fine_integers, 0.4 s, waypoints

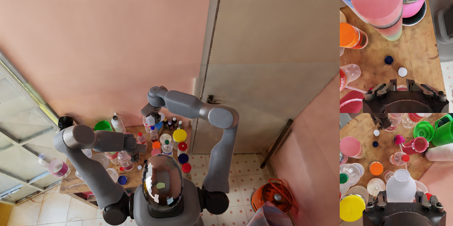R 508 54 357, 16 16 -97, 71 67 23, 57. L 338 180 132, 2 -2 -100, -98 21 -2, 20. Camera -157 -23 1407, 56 -3 -83, -9 -100 -2
50777,5353,35708,11964,27958,3239,5708,33845,18026,13201,19738,-24412,442,1996

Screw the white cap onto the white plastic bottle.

50765,5377,35720,11979,27963,3249,3785,33177,18535,1365,15622,-27948,-480,4070
